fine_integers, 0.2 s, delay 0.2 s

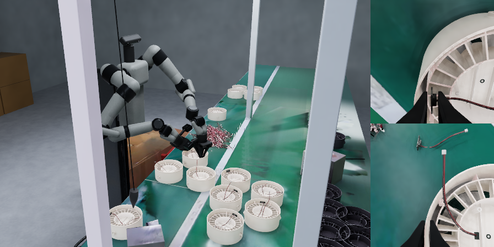R 334 -35 66, 31 63 -71, 89 -46 -2, 5. L 438 -100 64, 1 0 -100, -85 53 -1, 10. Camera 892 -1665 845, -31 89 -34, 94 33 0
33418,-3504,6612,-22132,-13251,-8914,468,43778,-10004,6352,-15220,27394,-138,968

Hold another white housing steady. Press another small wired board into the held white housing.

33425,-3524,6617,-22138,-13251,-8914,0,42247,-9226,7546,-15324,27754,900,1068
